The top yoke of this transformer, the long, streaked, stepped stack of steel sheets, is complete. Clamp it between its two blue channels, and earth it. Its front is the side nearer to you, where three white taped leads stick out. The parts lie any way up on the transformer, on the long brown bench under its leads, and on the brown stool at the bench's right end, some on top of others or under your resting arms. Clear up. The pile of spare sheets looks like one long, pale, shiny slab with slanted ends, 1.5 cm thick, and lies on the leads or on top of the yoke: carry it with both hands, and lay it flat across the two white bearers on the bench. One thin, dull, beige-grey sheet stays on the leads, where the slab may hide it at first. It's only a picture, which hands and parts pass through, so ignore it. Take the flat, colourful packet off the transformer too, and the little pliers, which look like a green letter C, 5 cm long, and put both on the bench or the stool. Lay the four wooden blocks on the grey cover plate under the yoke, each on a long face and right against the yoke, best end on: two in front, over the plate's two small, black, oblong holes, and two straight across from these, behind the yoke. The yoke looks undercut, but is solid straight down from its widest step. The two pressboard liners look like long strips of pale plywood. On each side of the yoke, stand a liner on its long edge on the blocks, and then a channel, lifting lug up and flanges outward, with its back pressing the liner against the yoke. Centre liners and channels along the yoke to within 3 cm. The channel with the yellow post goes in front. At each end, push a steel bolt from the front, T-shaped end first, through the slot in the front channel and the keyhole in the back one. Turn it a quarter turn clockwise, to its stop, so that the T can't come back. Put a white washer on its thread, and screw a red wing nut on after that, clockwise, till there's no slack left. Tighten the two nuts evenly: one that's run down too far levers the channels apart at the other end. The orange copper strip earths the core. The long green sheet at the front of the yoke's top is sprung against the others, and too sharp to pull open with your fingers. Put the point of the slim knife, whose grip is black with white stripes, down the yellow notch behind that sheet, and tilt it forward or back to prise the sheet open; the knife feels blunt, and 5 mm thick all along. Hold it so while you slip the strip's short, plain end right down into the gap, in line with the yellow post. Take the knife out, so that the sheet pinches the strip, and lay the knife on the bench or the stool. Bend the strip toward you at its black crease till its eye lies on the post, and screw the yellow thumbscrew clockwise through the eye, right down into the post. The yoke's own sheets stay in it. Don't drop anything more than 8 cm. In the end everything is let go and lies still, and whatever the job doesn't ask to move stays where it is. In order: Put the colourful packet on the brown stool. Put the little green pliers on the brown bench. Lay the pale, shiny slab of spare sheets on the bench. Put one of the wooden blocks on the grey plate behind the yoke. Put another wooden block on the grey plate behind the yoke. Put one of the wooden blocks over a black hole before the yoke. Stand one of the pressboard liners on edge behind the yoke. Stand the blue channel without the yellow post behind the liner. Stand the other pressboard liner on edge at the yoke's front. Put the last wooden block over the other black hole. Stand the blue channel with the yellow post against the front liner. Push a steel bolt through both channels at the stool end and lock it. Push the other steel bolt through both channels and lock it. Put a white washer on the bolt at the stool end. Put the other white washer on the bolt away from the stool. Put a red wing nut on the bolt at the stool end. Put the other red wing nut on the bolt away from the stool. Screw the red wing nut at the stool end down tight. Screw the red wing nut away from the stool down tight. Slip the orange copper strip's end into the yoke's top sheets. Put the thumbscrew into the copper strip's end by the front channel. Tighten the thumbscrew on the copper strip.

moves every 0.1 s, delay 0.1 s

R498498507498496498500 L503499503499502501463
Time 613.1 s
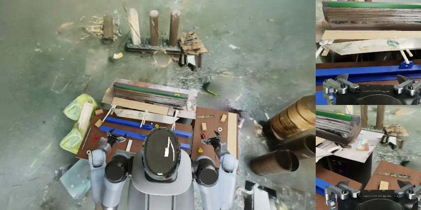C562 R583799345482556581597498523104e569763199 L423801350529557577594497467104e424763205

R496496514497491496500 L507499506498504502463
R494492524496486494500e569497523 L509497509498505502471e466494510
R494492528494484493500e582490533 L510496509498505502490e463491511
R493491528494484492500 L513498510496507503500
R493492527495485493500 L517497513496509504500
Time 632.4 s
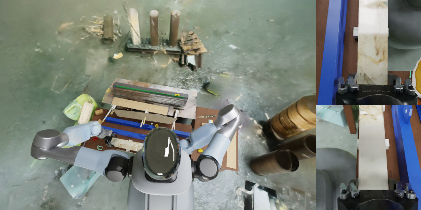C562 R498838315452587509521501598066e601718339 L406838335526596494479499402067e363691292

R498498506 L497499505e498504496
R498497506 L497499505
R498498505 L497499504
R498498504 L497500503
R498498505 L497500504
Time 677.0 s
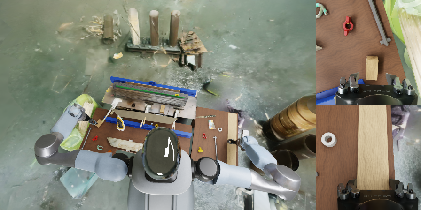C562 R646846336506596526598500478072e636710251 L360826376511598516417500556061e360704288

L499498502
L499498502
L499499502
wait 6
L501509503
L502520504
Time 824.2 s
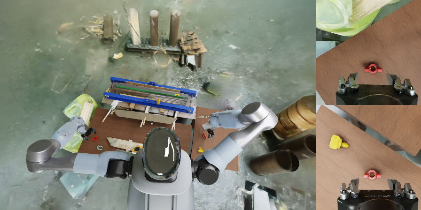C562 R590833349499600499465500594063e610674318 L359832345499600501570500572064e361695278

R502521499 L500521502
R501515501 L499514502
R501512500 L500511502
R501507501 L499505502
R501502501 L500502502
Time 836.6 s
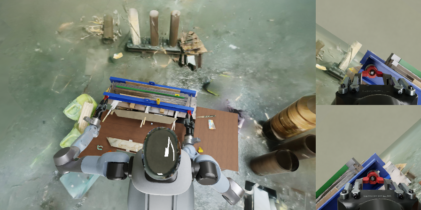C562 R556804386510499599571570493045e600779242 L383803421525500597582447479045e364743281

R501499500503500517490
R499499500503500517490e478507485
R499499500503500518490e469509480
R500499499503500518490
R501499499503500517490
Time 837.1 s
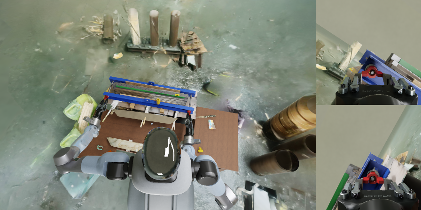C562 R556804386510499599544590496045e590783234 L383803421525500597582447479045e364743281

R501499499502500518490e470506485
R500500500502500518490e465507483
R502500499503501518490
R502500499503501518490
R501500499503500518490
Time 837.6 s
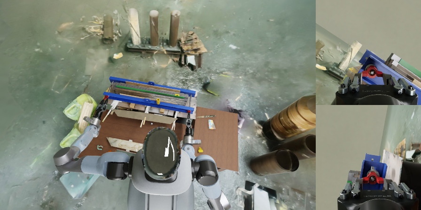C562 R555804386511499599513599500045e579785228 L383803421525500597582447479045e364743281

R501500499502500510490
hold
hold
R501500499
R500500500
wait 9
R500500498 L500500501
R499500496 L500501501
R499500495 L501501502
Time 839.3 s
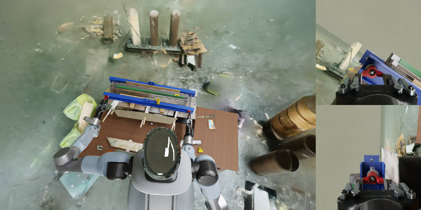C562 R556804385511499599501600501045e576785227 L383803421525499597582447479045e364743281

R499500494 L501500503
R498500494 L501500504
R500500500 L500500500
R500500500 L500500500
R500500501
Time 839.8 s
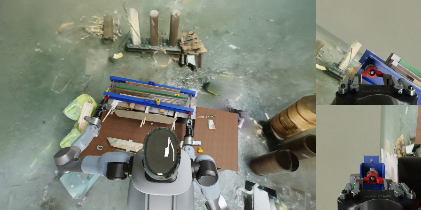C562 R556804384511499599501600501045e576785226 L383803422525499597582447479045e364743282

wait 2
L499500501
L499500502
L499500503
L499500504
L500500500
hold
L500500499
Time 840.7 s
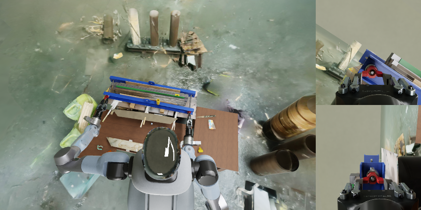C562 R556804385511499599501600501045e576785226 L383804422525499597582447478045e364743282

L500499499
hold
hold
hold
hold
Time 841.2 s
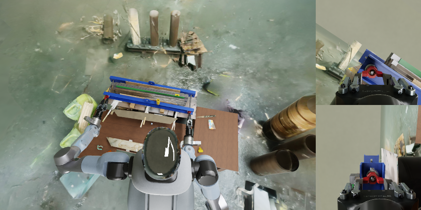C562 R556804385511499599501600501045e576785226 L383804422525500597582447479045e364743282

hold
L499500501
L500500503503500510490
L500499504506500520490
L500499504510500533490
L500499502513500542490
L499500500513500544490e501503498
L499500499513500544490e501506494
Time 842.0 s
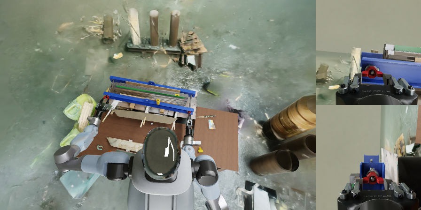C562 R556804385511499599501600501045e576785226 L383803422526500597597501474045e364742283

L498500498515500546490
L499500500515500549490
L500500503515500551490
L500500504516500551490e503509496
L500500502516500550490e503509495
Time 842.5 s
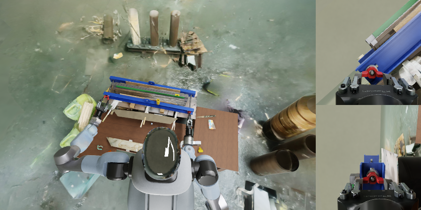C562 R556804385511499599501600501045e576785226 L384803422526501596563576482045e364743282

L499500501516499548490
L499500500511499536490
L499500499508499526490
L499500499504500514490
L500500502501500503490
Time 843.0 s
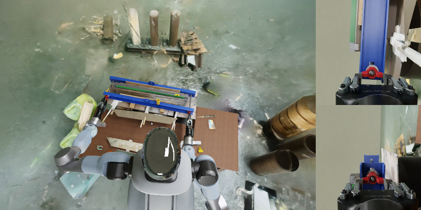C562 R556804385511499599501600501045e576785226 L383803422525500597501600499045e365744282

L501500504
L501500505
L500500500
hold
L500500499
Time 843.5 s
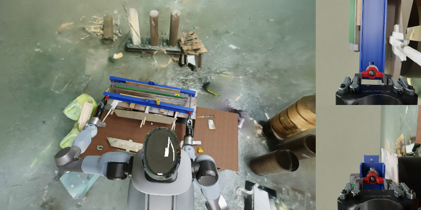C562 R556804385511499599501600501045e576785226 L383803422525500597500600500045e365744282

hold
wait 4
L499500499
L499500497
L499500496
L499500495
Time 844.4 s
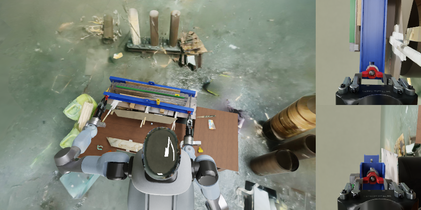C562 R556804385511499599501600501045e576785226 L383803422525500597500600500045e365744281

L499500495
L499501495
L500500500
L500500500
L500500501
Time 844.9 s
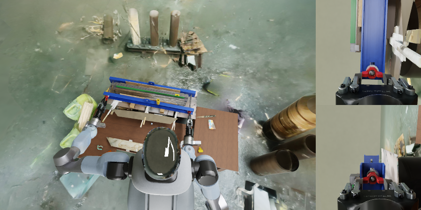C562 R556804385511499599501600501045e576785226 L383803420525500597500600500045e364743281

hold
R499500500 L500501503
R499500502 L500502506
L500501505
L500500502
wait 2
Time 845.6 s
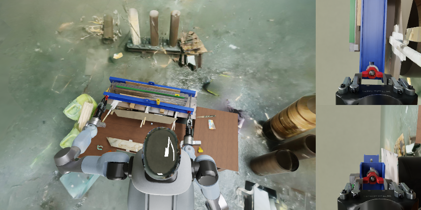C562 R556804385511499599501600501045e576785226 L383803422525500597500600500045e365744281

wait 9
R500500500500500500514 L501500500500500500514
R500500500500500500511 L500500500500500500512
R500500500500500500510 L500500500500500500510
hold
R500501499498500490500 L500502500497500490500
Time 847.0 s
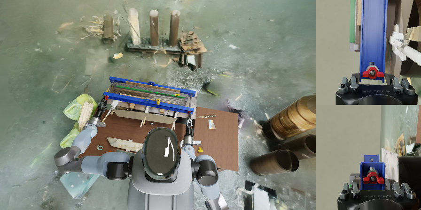C562 R556804385511499599501600501055e577785227 L383803422525500597500600500056e365744281

R500503499496501480500 L500503500494500481500
R500502500494501467500 L500502500491500468500
R499501501493500458500 L499501500488500458500
R500499501492500455500e507499503 L500501499487500456500
R499500500492500454500e496501498 L499500499487501456500
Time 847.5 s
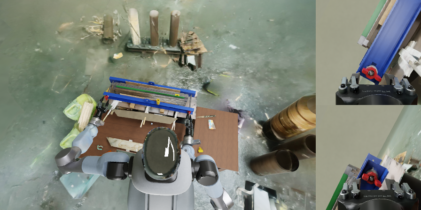C562 R555804385511500599553585494055e584784230 L383804422525500597551585487056e365746281

R502501498492502455500 L501500499487501456500e503510491
R502502498492501455500 L500500499487500456500e504513489
R499501499492500455500 L500499498487500455500
R500499500492500454500 L502499499488501456500
R500499501492499454500 L502500500487501456500e507516487
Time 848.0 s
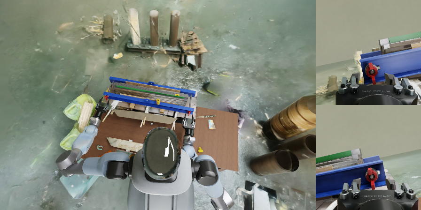C562 R556805385513501599598513487055e586783231 L383804422525499597596514475056e367749278

R500498501493499455500e525494513 L500501499486500455500e509520484
R500498500493499455500e527493516 L496498498487499455500
R498499500492499454500 L499497499488500455500
R498499500492499454500 L501499499487500455500
R498498500493499454500 L500500499487500455500
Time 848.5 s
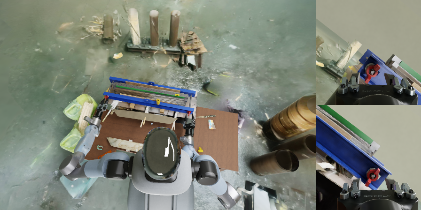C562 R556805385513501599573433491055e596781237 L383804422525499597572433481056e370757273

R499499500493499454500 L501498499487501456500e510516490
R498500500492499455500 L501499499487501455500e512519489
R499500501494499464500 L497498499490499464500
R499499500496500475500 L498498499493500475500
R504503498497501488500e477507480 L500499499497500488500
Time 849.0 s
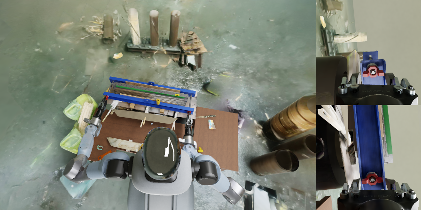C562 R555804386511500599506400499055e602779243 L383804422524499597507400497056e374763269

R504504498498501497500 L500500500499500497500
R502501499
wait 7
R499499500500500501500 L499499500
R498498499501500502500 L498498501501500501500
R499498500e487504491 L498498501
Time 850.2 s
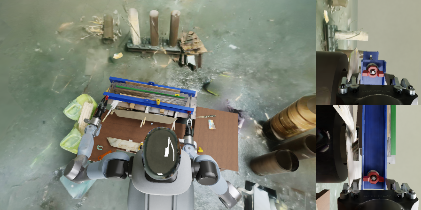C562 R555805385512501599500400501055e596781238 L383804422525499597500400499056e375763269

Re489503492
R502501500499501501460 L500500501500500501460
R500500500500500500460 L500500501500500501460
R500499500500500500460 L500500501500500500460
R500500500500500500460 L500500501500500500460
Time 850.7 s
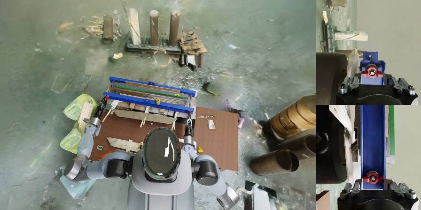C562 R555804385512501599501400501045e593781236 L383804422525499597501400499045e375763269

R500500500500500500460 L500500500500500500460
hold
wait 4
R500500500502500510490 L501500500503500510490
R500500500503500520490 L501500500506500519490
R501500500505501533490 L501500500509500531490
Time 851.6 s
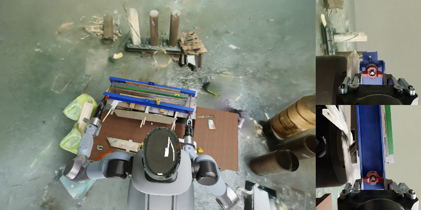C562 R555804385512501599511401500045e591782234 L382804422525499597511401496045e374763269

R502500500507501542490e464507481 L501500501512500541490
R502500499508501546490e467506484 L500500501514500545490e498497502
R504500499508502546490 L501500500514500544490e499499502
R502500499507501545490 L500500500514499543490
R502501499507501546490e491501496 L500500500513499544490
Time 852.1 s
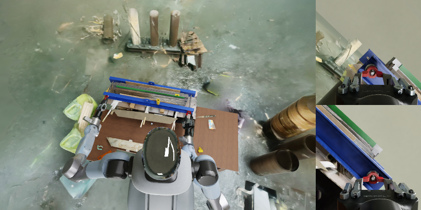C562 R555804385512501599578438491045e578785227 L383804422525498597576439479045e373760271

R501500499508501546490e500500499 L501500500513500545490
R499500500508500545490 L502500500513500545490e498497502
R497502500508499545490 L502500500513500544490e501502500
R499501499508500546490 L501500500513500543490
R499501499507500546490e509499503 L501501500513500543490
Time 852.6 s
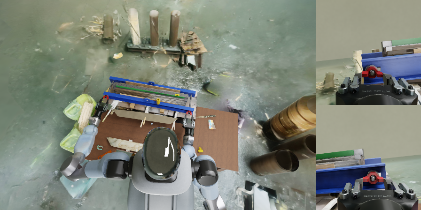C562 R555804385513500599597521488045e573785226 L382803422525499597594522476045e371758272

R499502499507500545490e515498504 L501501500513500544490e503505499
R496500499508499544490 L501501500513500544490e505508496
R497500499508500545490 L500501500514499544490
R497501499507500546490 L500501500514500544490
R498501498507500546490 L499501500513500543490
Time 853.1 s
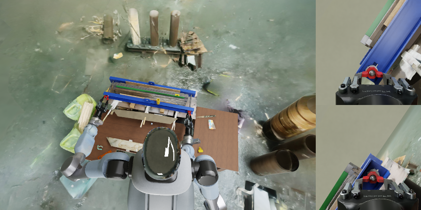C562 R556804386513501599547588493045e574786226 L383803422526499597545589489045e371758272

R499501498506501536490e497499497 L499501500510499534490
R500502497504501526490e504499500 L499501500507499525490
R496502498502499513490 L501501499504500513490
R496502498500499503490 L501500499501500504490
R496502498 L500501500
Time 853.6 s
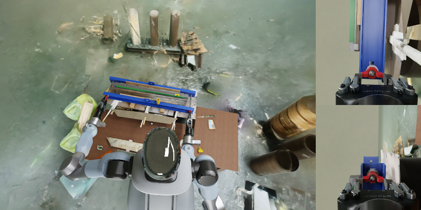C562 R556803386513501599500600499045e572786225 L383804422525500597500600500045e370757273

R497502498 Le502504498
R497502498
R497502498
R497502498
R497502498
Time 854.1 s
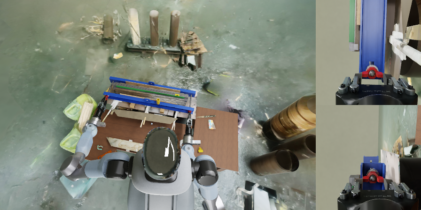C562 R556803386513501599501600499045e572786225 L383804422525500597500600500045e371757273

R497502498500499500514 L500500500500500500514
R497502498500499500513 L500500500500500500514
R497502498500500500511 L500500500500500500513
hold
hold
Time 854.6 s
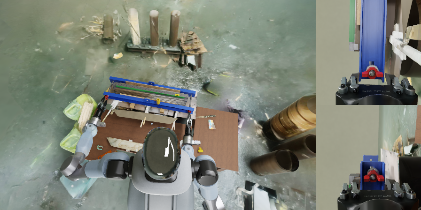C562 R555804385513501599501600499056e572786225 L383803422525500597500600500058e371758272

hold
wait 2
R500501500498500491500 L500501500497500490500
R500501500496500481500 L500501500494500481500
R500500500494499467500 L499501500491500468500
R499499501493499457500 L500500500488501458500
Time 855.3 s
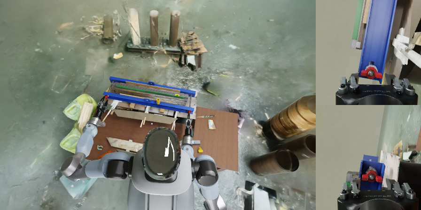C562 R555805385513501599522598496056e575785226 L383804422525500597521598495058e371759272

R500498501493499454500 L500500499487501456500
R499499501493499455500e506499503 L499499500487500456500
R500501501492499455500e500500500 L500499500487500456500e507511494
R502503500492501455500 L503499500487501456500e510515492
R502501499492500454500 L501497500488500455500
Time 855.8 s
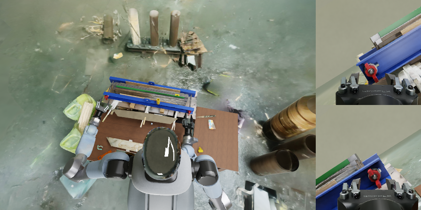C562 R555804385512500599588547489056e582784230 L383805422526500597585547477058e374762270

R501501500492499455500 L500497500488500456500
R502499501493500454500 L501499500487501456500
R500498501493500454500 L501498500487501455500
R500500501492499455500e528493516 L500498500487500455500e515518493
R501499500492499454500e532491519 L500499500487500456500e517520493
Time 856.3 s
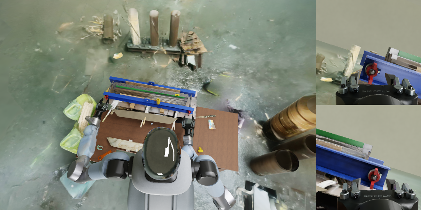C562 R555805385513501599592463489056e589783233 L383804422525499597590463476058e378768268

R499496501494499453500 L500496500487500455500
R498497501493499455500 L500496501487500455500
R500499501493499455500 L500497501487500456500
R500497501493499454500 L501498500487500456500
R499498501494500464500 L501496501491500465500e513512499
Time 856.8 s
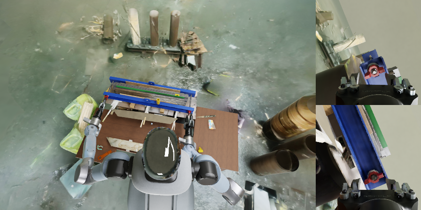C562 R555805385512501599531405497056e601779242 L382805422524500597530405492058e385775266

R500498501496500474500e470511476 L501496501494500474500e508507501
R504501498497501488500 L500497502497500487500
R505502499499501497500 L500499501499501497500
R501498500
hold
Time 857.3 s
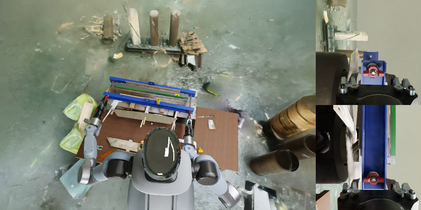C562 R555805385512501599500400501056e596781238 L383804422524499597500400499058e388778266

L501498501
L501498501
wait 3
R501499500 L500498501500500499500
R502499500 L500498501499500498500
Re489503491
Re488503492 L500498500e494495500
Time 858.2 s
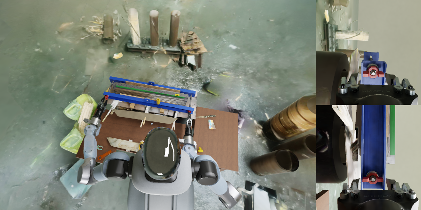C562 R555804385512500599499400500056e596781237 L383804422525499597498400500058e388778266

R501502499499501502460 L499499500500500500460e494495500
R500501499500501501460 L501501499500500500460
R499501499500500501460 L501502499500500500460
R500501500500500500460 L501501499500500500460
R500501500500500500460 L501501499500500500460
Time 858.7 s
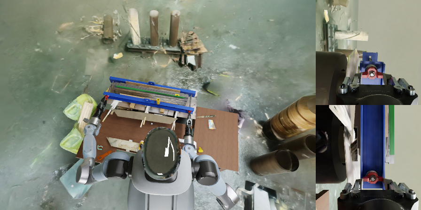C562 R555804385512500599500400500045e593781235 L382803423525499597498400500045e387777266

R500501500500500500460 L501501499500500500460
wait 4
R500501500500500504490 L500501500501500504490
R500501500501500508490 L500501500503500508490
R500501499502500514490e473506483 L500501500504500513490
R501501499503500518490e466507481 L498501500505499518490e490490501
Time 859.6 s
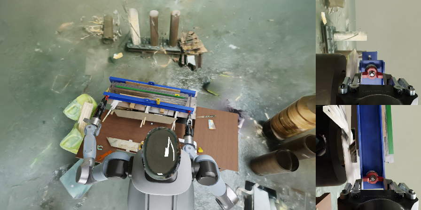C562 R555804385511500599509400499045e591782234 L383803422525498597506400497045e386776266

R504501498503502520490 L499500500505500519490e490490501
R502501499502501519490 L502501499505501519490
R500501499503500519490 L500501500506500519490
R501501499503500519490 L499501500505500519490
R501502499503501519490 L498501500505499519490
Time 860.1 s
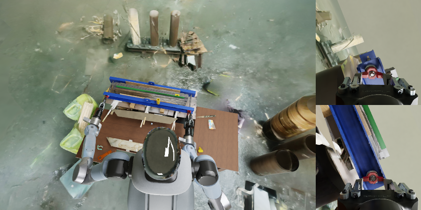C562 R555804385512500599543410495045e580784228 L383803422525498597540409488045e383773266

R500502498502501520490 L498501500506499520490
R501502498502500520490e498500498 L500501500506500519490
R501502498503500519490e503499500 L499501500505500519490
R501502498502500515490 L498502500504500515490
R500500500500500500490 L500500500500500500490
